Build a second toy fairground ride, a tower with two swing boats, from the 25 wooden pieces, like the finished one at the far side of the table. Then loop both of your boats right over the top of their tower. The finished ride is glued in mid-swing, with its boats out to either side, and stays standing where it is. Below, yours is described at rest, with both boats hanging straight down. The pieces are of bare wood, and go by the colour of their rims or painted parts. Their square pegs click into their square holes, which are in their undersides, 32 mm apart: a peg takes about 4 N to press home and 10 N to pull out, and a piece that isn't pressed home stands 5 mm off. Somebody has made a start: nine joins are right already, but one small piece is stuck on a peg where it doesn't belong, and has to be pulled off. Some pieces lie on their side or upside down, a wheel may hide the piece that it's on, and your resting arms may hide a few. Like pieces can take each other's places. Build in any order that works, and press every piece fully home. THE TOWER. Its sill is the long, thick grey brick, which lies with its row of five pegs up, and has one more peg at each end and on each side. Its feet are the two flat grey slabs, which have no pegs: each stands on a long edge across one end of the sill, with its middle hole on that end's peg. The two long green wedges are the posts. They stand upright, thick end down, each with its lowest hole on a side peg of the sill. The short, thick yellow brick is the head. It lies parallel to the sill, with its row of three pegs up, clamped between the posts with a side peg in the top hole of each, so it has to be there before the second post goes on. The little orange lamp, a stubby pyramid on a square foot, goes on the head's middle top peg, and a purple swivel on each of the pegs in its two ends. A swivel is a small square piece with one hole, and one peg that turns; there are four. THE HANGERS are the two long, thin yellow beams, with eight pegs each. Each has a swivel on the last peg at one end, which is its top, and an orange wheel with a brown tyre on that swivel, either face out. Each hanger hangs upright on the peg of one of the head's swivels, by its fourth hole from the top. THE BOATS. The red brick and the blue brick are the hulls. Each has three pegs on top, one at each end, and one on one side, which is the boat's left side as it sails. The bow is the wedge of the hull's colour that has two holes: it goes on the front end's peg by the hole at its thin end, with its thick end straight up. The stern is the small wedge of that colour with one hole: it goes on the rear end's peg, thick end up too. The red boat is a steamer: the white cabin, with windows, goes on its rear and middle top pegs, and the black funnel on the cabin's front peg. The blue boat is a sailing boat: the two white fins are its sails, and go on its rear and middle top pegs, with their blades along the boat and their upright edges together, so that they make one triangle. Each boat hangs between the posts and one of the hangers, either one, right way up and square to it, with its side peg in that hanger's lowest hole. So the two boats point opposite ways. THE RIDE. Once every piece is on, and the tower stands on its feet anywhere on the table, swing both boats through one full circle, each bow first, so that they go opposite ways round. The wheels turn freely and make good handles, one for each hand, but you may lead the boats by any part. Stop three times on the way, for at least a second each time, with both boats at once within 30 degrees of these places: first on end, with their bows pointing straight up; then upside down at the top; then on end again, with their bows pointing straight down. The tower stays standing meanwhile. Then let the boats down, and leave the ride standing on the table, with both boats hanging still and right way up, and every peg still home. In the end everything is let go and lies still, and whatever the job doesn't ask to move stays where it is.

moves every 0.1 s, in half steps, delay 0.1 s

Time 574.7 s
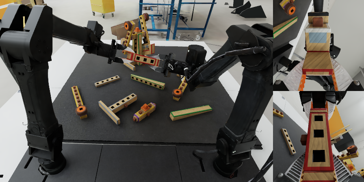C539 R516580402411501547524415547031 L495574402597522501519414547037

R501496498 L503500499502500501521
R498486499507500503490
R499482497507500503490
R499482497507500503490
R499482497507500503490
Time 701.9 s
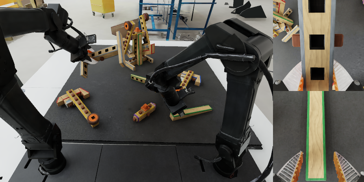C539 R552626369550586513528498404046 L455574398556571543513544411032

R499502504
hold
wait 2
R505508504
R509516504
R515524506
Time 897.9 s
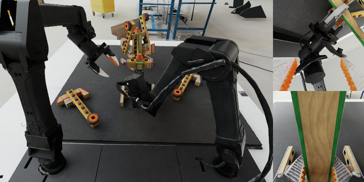C539 R503609401502527596600501498031 L475579383570570485551465579063

R521508495501510496490
R521508495501508496490
R521508495501508496490
R522508493501508496490
R522508493501508496490
R521508495501508496490
R519508495501508496490
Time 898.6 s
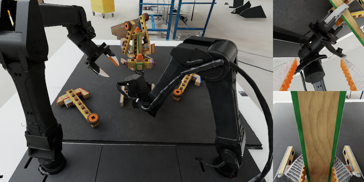C539 R504609401502526596600502497031 L475579383570570485551465579063

R519508495501508496490
R519508495501508496490
R521508495501508496490
R519508495501508496490
R519508495501508496490
R517508496500508496490
R517508496500508496490
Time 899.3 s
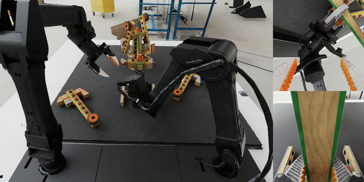C539 R504609401503526597600502497031 L475579383570570485551465579063

R517508496500508496490
R517508496500506496490
R517508496500506496490
R517508496500506496490
R517508496500506496490
R517508496500506496490
R515508495499506497490
R512506496
R508506497
R507508498
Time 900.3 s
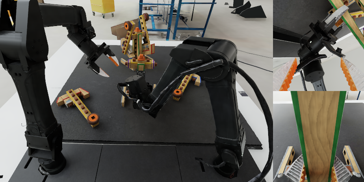C539 R505609401505525597600501494031 L475579383570570485551465579063

R505506498
R505506498
R505506498499502497533 L492526488505504515500
R505506498499502497533 L481550478509506531500
R503510497497500497523 L471568470513508544500
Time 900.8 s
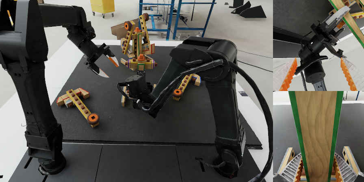C539 R506608401506524597600502493052 L474581382568572485552467578063

R501518496494498493500 L465572474519510550500
R496510471491496495500 L463572479522510554500
R493502446491494495500 L456572487524508554500
R490478432489486500500 L455564494525506552500
R490456432490482505500 L457554501524504548500
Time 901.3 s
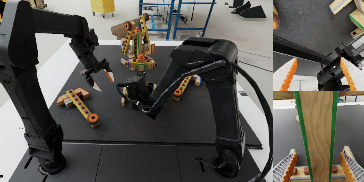C539 R504606397505522597600506493064 L467594374544589489565477573063

R495448447488482508500 L461544506523504541500
R492454448483478511500 L457544507527502542500
R491466445477470508500 L452546503527502547500
R491492456478472502500 L462534505524502539500
R490510466474468507500 L457528511525500540500
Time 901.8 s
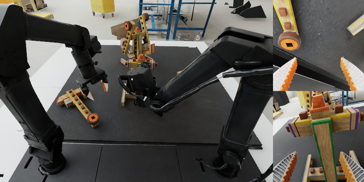C539 R503588388494519598597522501064 L460603370521598498571486569063

R487528472470466510500 L452530514531500542500
R489538479466462517500 L442534506533500547500
R491532486465462523500 L440530507536498550500
R493540495464464527500 L438526517541496550500
R490548492463462529500 L436522522543496551500
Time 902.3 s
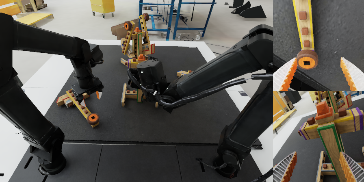C539 R503584386478524595591539511064 L451610367497599512574494567063

R487550491463462531500 L435536531540496546500
R485544490464464531500 L436546539539496538500
R482530486470468527500 L452538541532496529500
R482522485474468529500 L471516542524498520500
R484520485475468531500 L484498541518500514500
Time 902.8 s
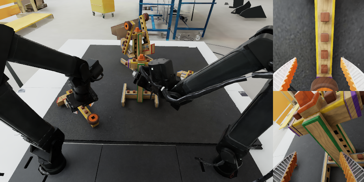C539 R505590389463532587581557514064 L441619366477594526573499568063

R492518488474470533500 L489498530513500511500
R490514488474470533500 L488500519506500511500
R489514483474468533500 L488502515505500510500
R490516481475468531500 L489504513503502510500
R493520480474468529500 L489504513503502510500
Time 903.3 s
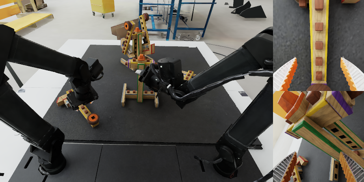C539 R507591391450531581567573513064 L440618369476592531573496568063

R493520478474468529500 L489504511503502510500
R494522476474468529500 L490504509503500510500
R496526473472468528500 L488504508502500511500
R498526471472466528500 L488504508502500511500
R501524470471466530500 L488504508502500511500
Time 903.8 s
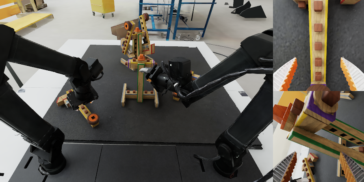C539 R511591393439528574552585511064 L440618370476592532573496568063

R508520469470462533500 L490504509503500510500
R512518464467460535500 L490504509503500510500
R518512458466456538500 L493504508502502507500
R519506451467452541500 L493504506502502507500
R523502447466450543500 L494504504500502506500
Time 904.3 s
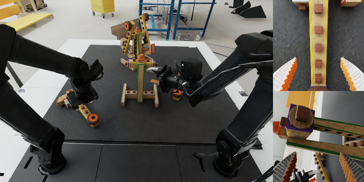C539 R518592394427523565533594504064 L440618370474591532573496568063

R527498442466446543500 L494504504500502506500
R537490442467442541500 L492504503500502506500
R548484443470438540500 L492504503500502506500
R539478472480444529500 L494504504500502506500
R524470499492450521500 L494504504500500506500
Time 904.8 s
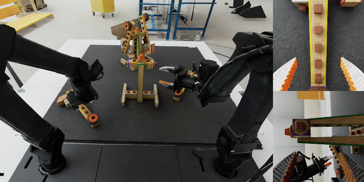C539 R530591392414511549509599493064 L440618370474591532573496568063

R513464516499458515500 L494504504500500506500
R507478509498466510500 L492504503500500506500
R496492505493472506500 L494504504500500506500
R484500502492476503500 L494504504500500506500
R479502505493480502500 L494504504500500506500
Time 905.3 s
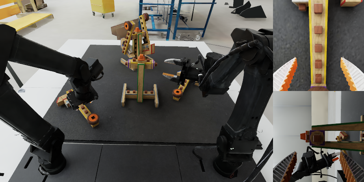C539 R533585399408503538502600498064 L440618370474591532573496568063

R480506503491482501500 L494504504500500506500
R478510500491482501500 L494502504502500507500
R480510501489484500500 L494502504
R482512502489486500500 L498498506
R482512502489486500500 L499500504
